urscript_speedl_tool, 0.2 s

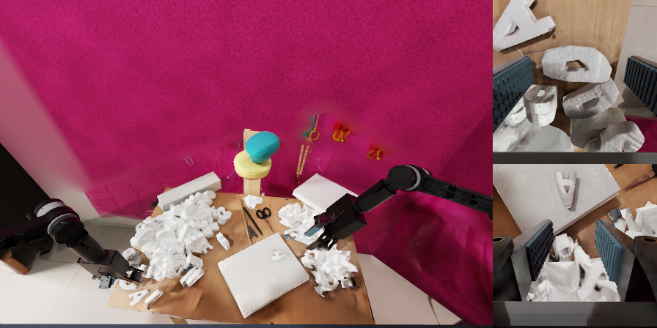R 214 709 391, -44 90 3, 7 0 100, 40. L -390 812 296, 1 100 5, -100 0 8, 77. Base. Camera 838, 0 68 73, 100 -1 0

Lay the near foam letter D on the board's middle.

speedl(in_tool([0.000, 0.000, 0.000, 0.00, 0.00, 0.00]), a=5) # right
rq_move(128) # right
speedl(in_tool([0.002, -0.004, 0.045, 0.01, 0.03, -0.01]), a=5) # left
rq_move(14) # left
set_base([0.000, 0.000, 0.00])
